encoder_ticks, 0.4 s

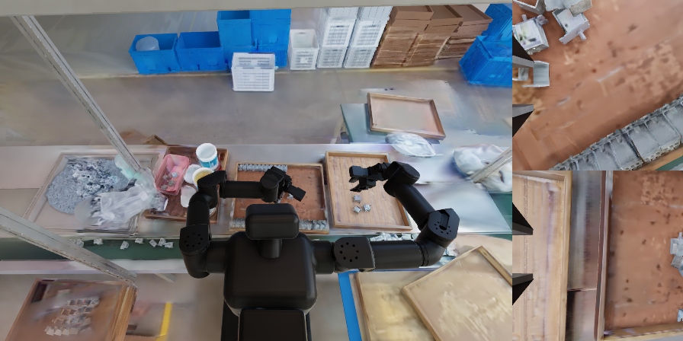R joints -99 -88 109 -97 -20 2 64, 421 -435 216, 17 34 -93, 98 -3 17, 39. L joints -73 12 -92 -103 -21 59 -88, 379 -61 155, 0 0 -100, -85 53 0, 38. Camera -198 20 1274, 56 3 -83, 1 -100 -2
920,1051,3287,948,1820,2066,2772,39,1220,2189,1003,872,1815,2724,1044,38

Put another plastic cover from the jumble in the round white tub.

920,1051,3287,948,1820,2066,2772,38,1227,2191,1000,874,1815,2722,1053,13
